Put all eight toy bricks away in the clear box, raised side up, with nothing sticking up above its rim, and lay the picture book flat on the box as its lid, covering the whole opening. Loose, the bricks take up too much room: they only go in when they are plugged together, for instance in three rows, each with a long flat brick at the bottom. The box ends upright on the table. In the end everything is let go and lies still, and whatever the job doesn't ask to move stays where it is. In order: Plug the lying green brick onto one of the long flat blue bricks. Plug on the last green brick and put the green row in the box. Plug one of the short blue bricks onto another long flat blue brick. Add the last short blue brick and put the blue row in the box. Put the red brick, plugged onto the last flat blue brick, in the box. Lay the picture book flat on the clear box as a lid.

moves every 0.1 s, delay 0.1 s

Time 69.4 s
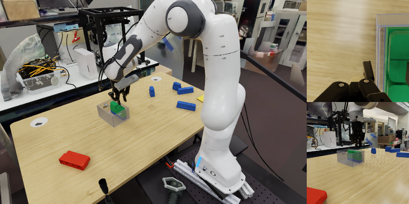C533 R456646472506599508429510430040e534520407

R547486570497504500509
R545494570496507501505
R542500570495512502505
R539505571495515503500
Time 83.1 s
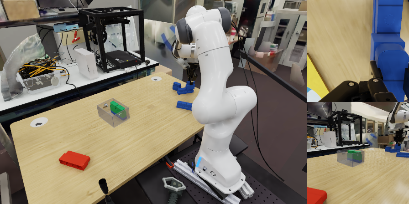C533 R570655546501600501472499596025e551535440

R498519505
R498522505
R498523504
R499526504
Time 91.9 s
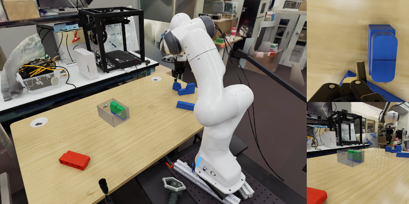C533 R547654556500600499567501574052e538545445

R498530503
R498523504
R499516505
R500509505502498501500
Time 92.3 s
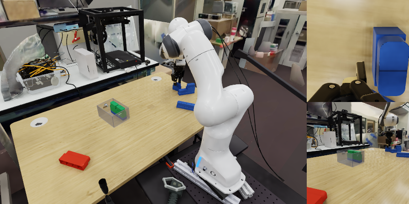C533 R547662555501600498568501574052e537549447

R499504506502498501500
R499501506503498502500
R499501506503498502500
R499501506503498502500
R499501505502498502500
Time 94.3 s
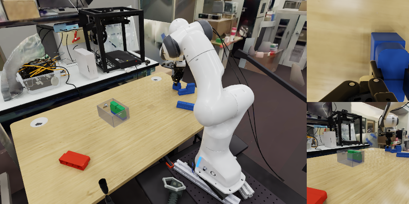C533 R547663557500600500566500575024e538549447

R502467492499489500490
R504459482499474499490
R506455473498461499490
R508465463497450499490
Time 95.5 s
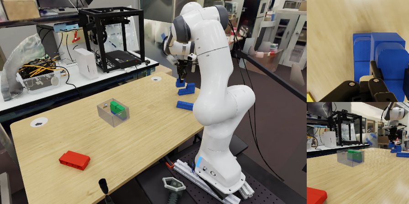C533 R551649544499600500474500596024e546532436

R505501497
R505501497
R505501497
R505501497
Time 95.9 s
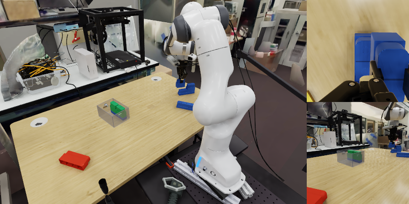C533 R551650544499600500471500596024e547532436

R503501498
hold
hold
hold
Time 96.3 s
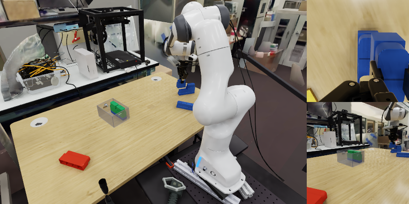C533 R552650543500600500471500596024e547532436

hold
R501501500
R502501499
R504503497
R505504495
R505504495
R505504494
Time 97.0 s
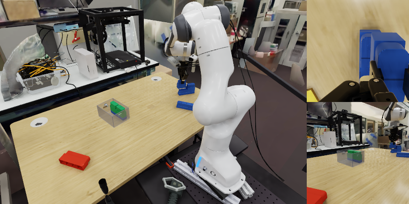C533 R553651542500600500471500596024e547531436

R505504494
R505503494501499500490
R505502495
R504502495
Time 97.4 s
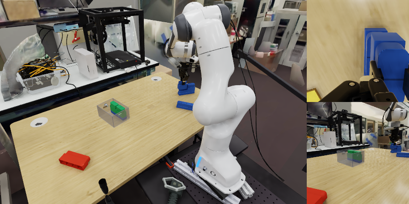C533 R554652541500600500472500596024e548531435

R503501496
R502500498
hold
hold
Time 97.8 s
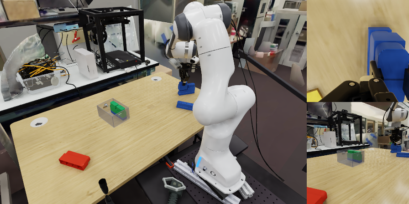C533 R555653540500600500471500596024e548530435

hold
hold
R501501500
R501502500
R501505500
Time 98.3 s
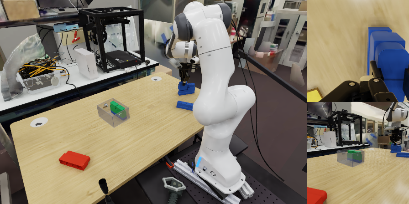C533 R555653540500600500471500596024e548530435

R501508500
R501507501
R500509502
R500511503
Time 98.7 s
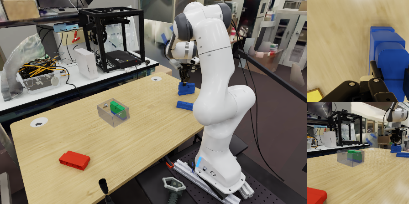C533 R556654539500600500471500596024e548530435

R499511503
R499513503
R499515504
R499515505
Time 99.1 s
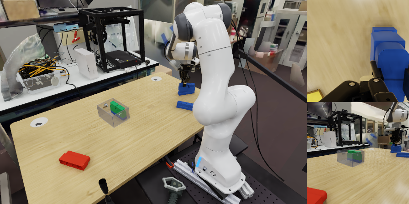C533 R556655539500600500470500596024e548530435

R499517505
R499520505
R499522505
R499525504
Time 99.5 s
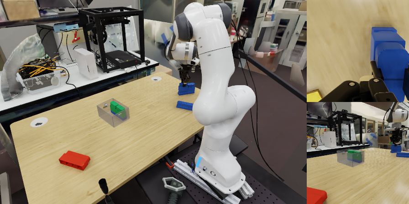C533 R556655539500600501470499595024e548530435

R500528503
R500530503
R500533502
R499531503
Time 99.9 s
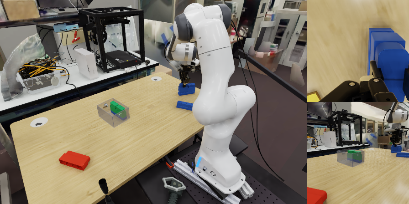C533 R556657539500600501470499595024e548531436

R499524505
R500500500500500500490
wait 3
R500496500
R500492500
R500486500
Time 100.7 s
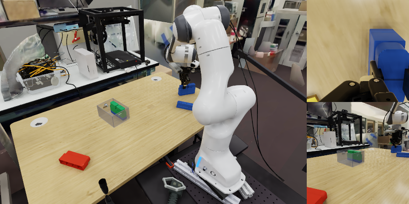C533 R556659539500600501470499595024e548532436

R499482499
R499479498
R499478496
R499483494
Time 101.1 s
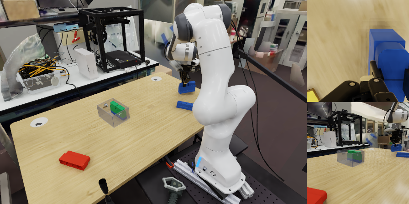C533 R556655540500600503470497595023e548530435

R499489494
R499495494
R500498494497501499490
R500499495497501499490
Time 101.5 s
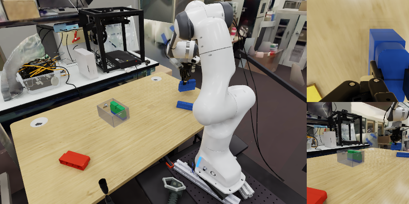C533 R556651540500600503469497595023e549529433

R500499495497501499490
R499498497
R499498499
R499498501
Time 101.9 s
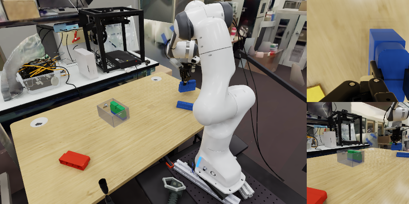C533 R556652538500600501469499595023e548529433

R500498502
R500499503
R500499503
R500500502
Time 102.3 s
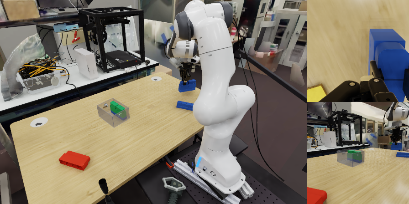C533 R556651538501600501470499595023e548529433

hold
R500502501
R501502501
R501502501
R501502501
R501502501
R501502501
R501502501
R500502501
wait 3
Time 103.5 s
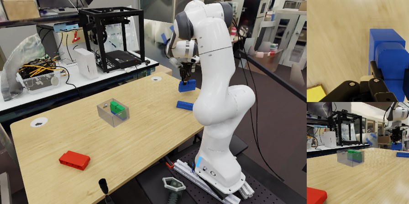C533 R556651538501600501470500595023e548529433

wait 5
R495494496500497500490
R490488493500495501490
R473478481499486501490
R458468469499478502490
R441463455498470503490
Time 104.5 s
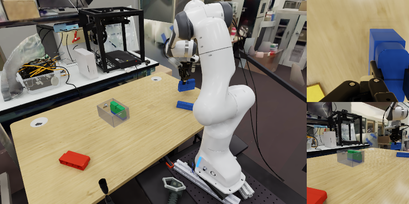C533 R553649538502600500465500593023e548528432

R432463443498465504490
R429467435498462505490
R430472432498460505490
R432476431498459505490
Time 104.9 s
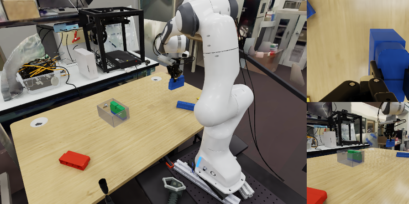C533 R533640528500600499437501578023e548522422

R433479431498459505490
R434482432498459505490
R434483433499459505490
R435485434499458506490
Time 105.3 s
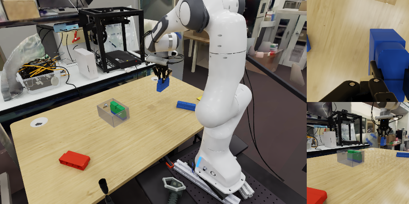C533 R511634511497600496412499548023e550517412

R436486435500458506490
R436488436500458506490
R436489436500459506490
R435491436500459506490
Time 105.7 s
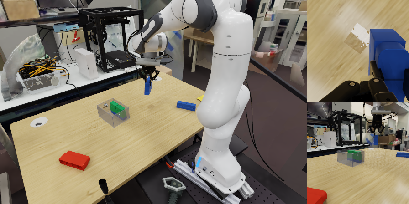C533 R490631495495600494401495509023e549515406

R434492437499459507490
R434495437499459507490
R434496439499459507490
R434500443500460508490
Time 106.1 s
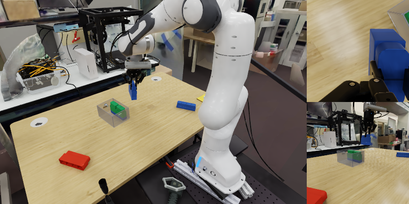C533 R469629478493599492405491469023e547514402

R434504447500462508490
R443511458500467507490
R450517468500473506490
R465518481500481505490
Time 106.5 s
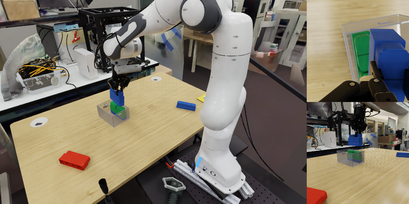C533 R451630462491599489423486438023e543515401

R476517490500487505490
R485511496500492504490
R490506498500495504490
R492502498500497504490
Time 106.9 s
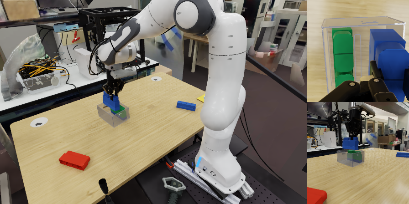C533 R446634458491599488431485429023e539517403

R492500498500498504490
R493500498501498504490
R493501498501498503490
R495501497
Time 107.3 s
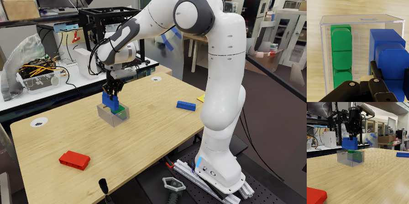C533 R445634459490599488432484429023e538517403

R498502496
R500502497
R502502499
R503501500
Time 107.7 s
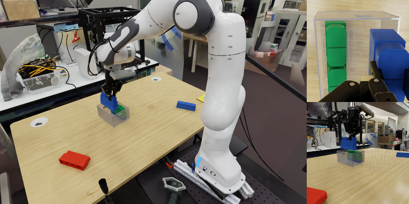C533 R443634458489599488433484428023e538517403

R503500500
R502500500
hold
hold
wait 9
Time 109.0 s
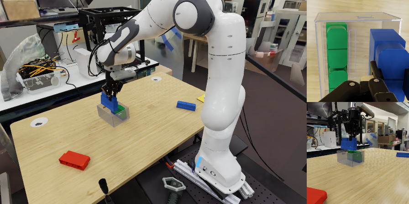C533 R444635458489599488433484428023e538517403

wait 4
R500501500
R500502500
R500505500
R500508500500500501490
R499508501
R499509500
R498510500
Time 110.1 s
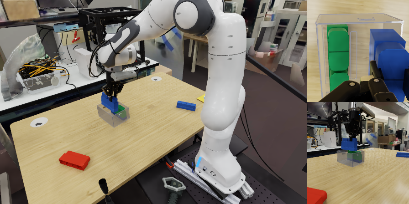C533 R444636458489599489433484428023e538517403

R497510500
R496511500
R495513499
R495513500
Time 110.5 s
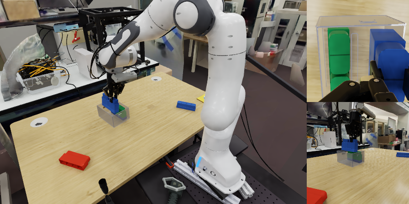C533 R445637457488599489433484428023e538517403

R494514500
R494515500
R494514500
R493515500
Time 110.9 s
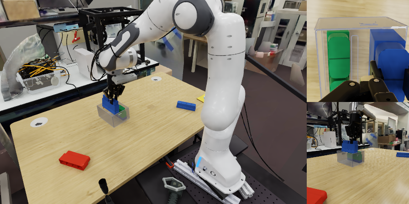C533 R445640457488599489433484428023e537517403

R493515500
R493514500
R493514500
R493515500
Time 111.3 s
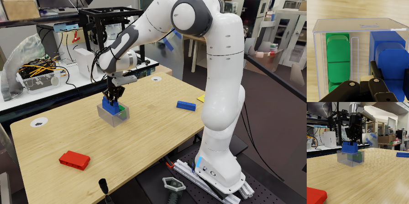C533 R445642456488599489432484428023e536518404

R493514500
R493514500
R493515500
R493514500
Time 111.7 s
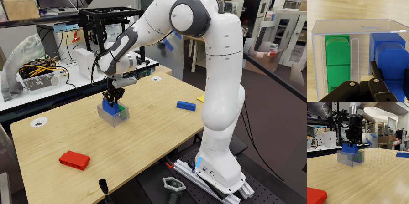C533 R445645456488599489432484428023e535519404

R492515499
R492515499
R492514499
R492515499
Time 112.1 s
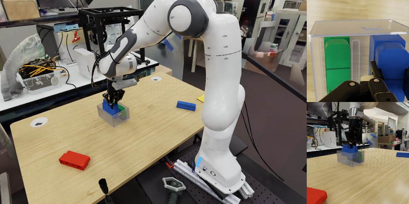C533 R444647456488599489432484428023e534519405

R492515499
R493514499
R493515499
R493515499
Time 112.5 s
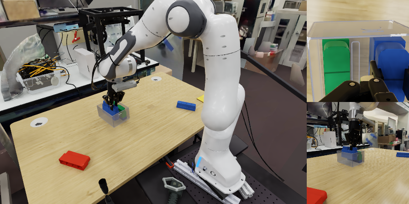C533 R444650456488599489432484428023e533520406

R492514498
R492515498
R492515498
R492514499
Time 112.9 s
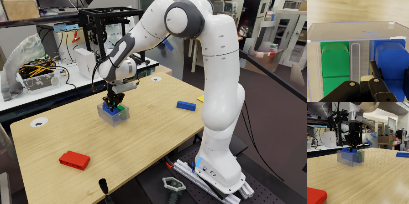C533 R444652456488599489432484428023e531521406

R493515499
R493515499
R493513499
R493513498
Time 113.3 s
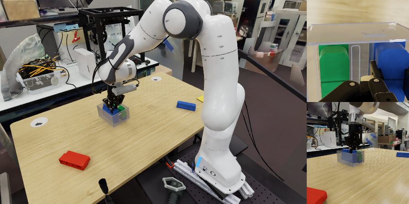C533 R444655455488599489432484428023e530522407

R493512498
R493511499
R493510499
R493509499
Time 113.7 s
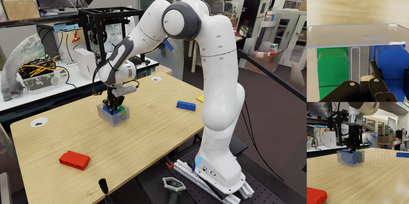C533 R443656455489599489432484428023e530522408

R493508499
R493507499
R493507500
R494506500
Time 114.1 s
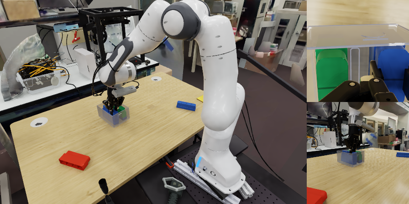C533 R443657455488599489433484428023e529523408

R495504502
R496502503
R497502502
R498502502
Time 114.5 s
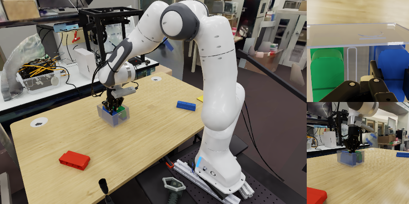C533 R442658455488599489433483428023e528523408

R500502501
hold
hold
hold
R501502500500500500514
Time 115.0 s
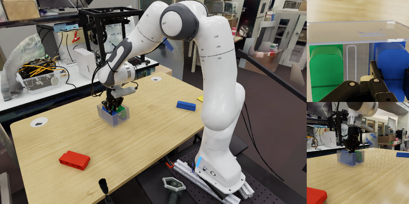C533 R442658455487599489433483428023e528524409

R501502500500500500510
R501501500500500500510
hold
hold
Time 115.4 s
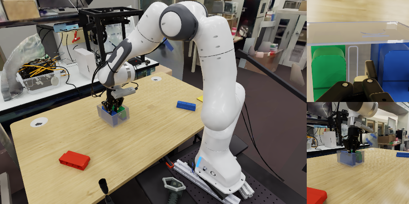C533 R442659455488599488433483428033e528524409

R501498500
R501498500
R501498500
R501498500
R501498500
R501498500
R502494500
R502490501
R502478498
R502467494
R496461477499499499514
R492459459499500498514
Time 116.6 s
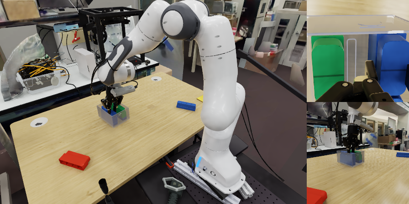C533 R440655455486598489433482427035e529523408

R483469438499499497527
R479479423500499496518
R478492416502496495529
R478500415503494495522
